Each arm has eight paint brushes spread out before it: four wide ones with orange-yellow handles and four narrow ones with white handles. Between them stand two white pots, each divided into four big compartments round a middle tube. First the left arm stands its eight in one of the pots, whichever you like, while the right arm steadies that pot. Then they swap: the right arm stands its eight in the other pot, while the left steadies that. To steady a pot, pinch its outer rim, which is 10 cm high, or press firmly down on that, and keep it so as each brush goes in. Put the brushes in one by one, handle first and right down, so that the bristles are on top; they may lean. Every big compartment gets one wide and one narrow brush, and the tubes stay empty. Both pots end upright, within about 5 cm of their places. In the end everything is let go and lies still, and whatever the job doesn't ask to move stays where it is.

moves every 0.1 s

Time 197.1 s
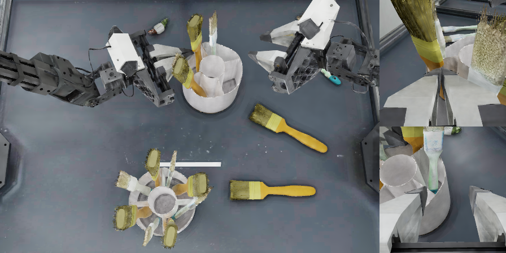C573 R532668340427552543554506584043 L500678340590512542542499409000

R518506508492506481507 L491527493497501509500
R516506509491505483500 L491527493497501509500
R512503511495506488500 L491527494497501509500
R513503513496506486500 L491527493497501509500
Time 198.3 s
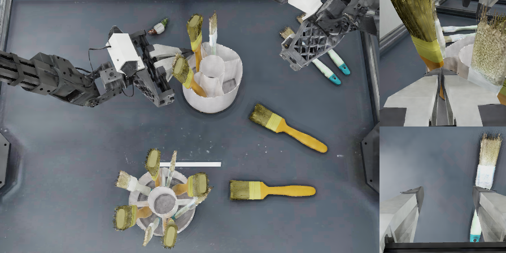C573 R554681349484596523567494574047 L500678340590512542542499409000

R522512515484507485500 L491527494497501509500
R522513515484507486500 L491527494497501509500
R521512515483508487500 L491527493497501509500
R519514515484508489500 L491527493497501509500
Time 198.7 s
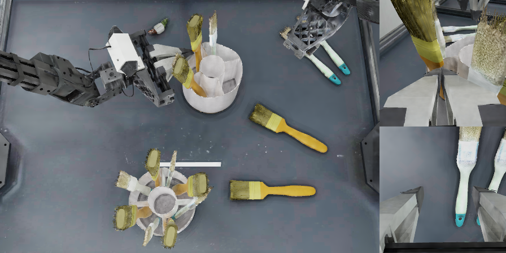C573 R562687352502600503571496570047 L500678340590512542542499409000

R515515515485507491500 L491527493497501509500
R511513514488506493500 L491527493497501509500
R505512512493504496500 L491527493497501509500
R500510511497503499500 L491527493497501509500
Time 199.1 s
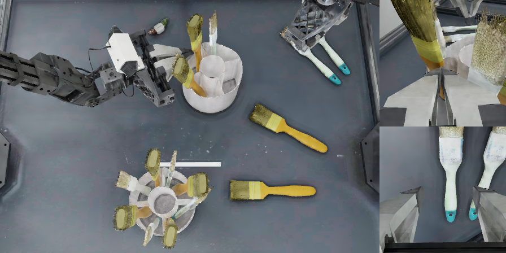C573 R566692355511599490575498566047 L500678340590512542542499409000

R497508510 L491527493497501509500
R497506510 L491527493497501509500
R497505509499501500500 L491527493497501509500
R497505509 L491527493497501509500
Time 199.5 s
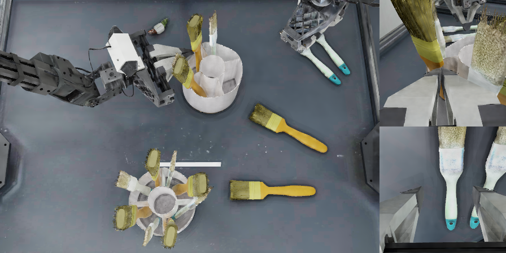C573 R566695356511599489575499566047 L500678340590512542542499409000

R498505509 L491527494497501509500
R498504509 L491527493497501509500
R498502508 L491527493497501509500
R499499507 L491527493497501509500
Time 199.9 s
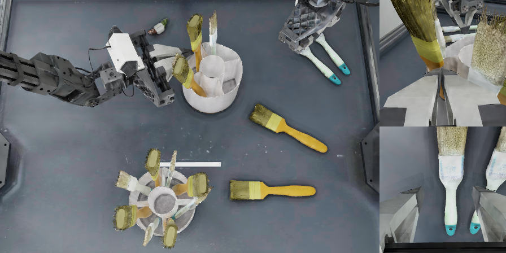C573 R565697357512599488575499566047 L500678340590512542542499409000

R499498506 L491527493497501509500
R499498506 L491527493497501509500
R499498506 L491527493497501509500
R499498504 L491527493497501509500
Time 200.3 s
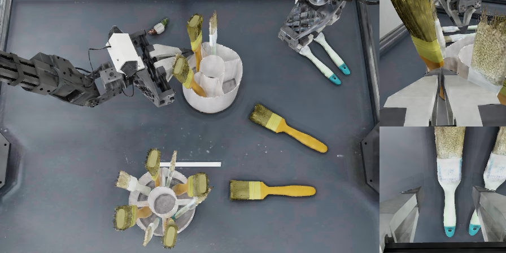C573 R565697358511599488575499566047 L500678340590512542542499409000

R500498503 L491527493497501509500
L491527493497501509500
L491527493497501509500
L491527493497501509500
L491527494497501509500
R498509502 L491527494497501509500
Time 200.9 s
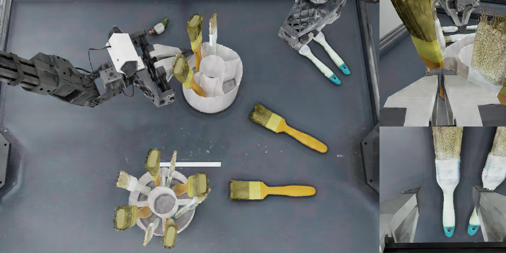C573 R565697358511599488575499566047 L500678340590512542542499409000

R498519503 L491527493497501509500
R498519504 L491527492497501509500
R498515504 L491527493497501509500
R499510503 L491527494497501509500
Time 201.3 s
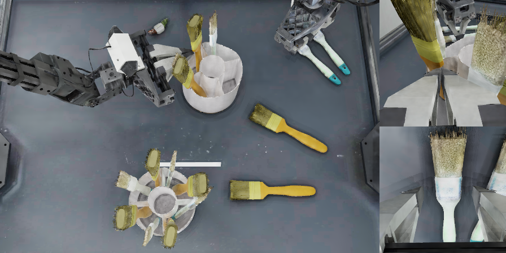C573 R564703359511599488575500566047 L500678340590512542542499409000

R499507502 L491527494497501509500
R499505502 L491527493497501509500
R499504501 L491527493497501508500
R500503501500500500460 L491527493497501509500
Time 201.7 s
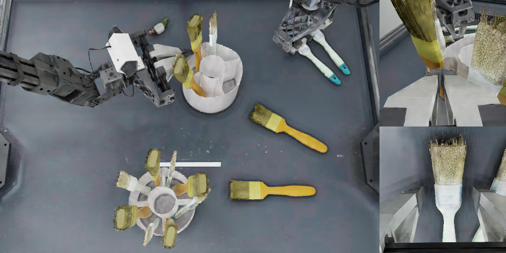C573 R564704360511599488576500566040 L500678340590512542542499409000

R500502501500500500460 L491527493497501509500
R501502500500500500468 L491527493497501509500
R501501500500500499476 L491527493497501509500
R501501500500500499476 L491527493497501509500
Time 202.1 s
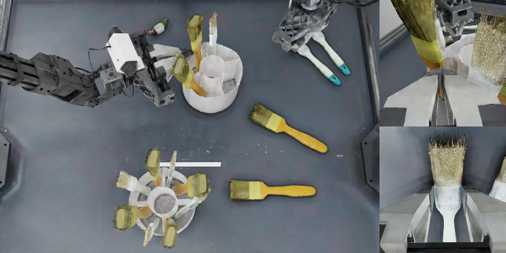C573 R563704360510599488576500565025 L500678340590512542542499409000

R501502500500500499476 L491527494497501509500
R497480496504500506490 L491527493497501509500
R493458491508499511490 L491527493497501509500
R485450482512497516490 L491527493497501509500
R479454475513494518490 L491527493497501509500
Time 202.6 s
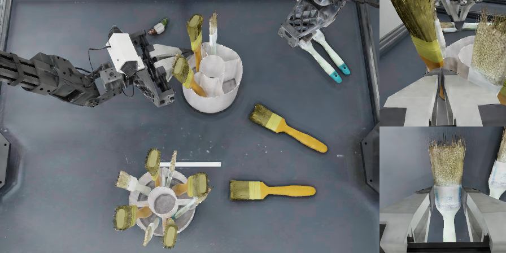C573 R561692357498600498574503567025 L500678340590512542542499409000

R474462468512491519490 L491527493497501509500
R472465466512489519490 L491527493497501509500
R473467467511489518490 L491527493497501509500
R473468467511489518490 L491527494497501509500
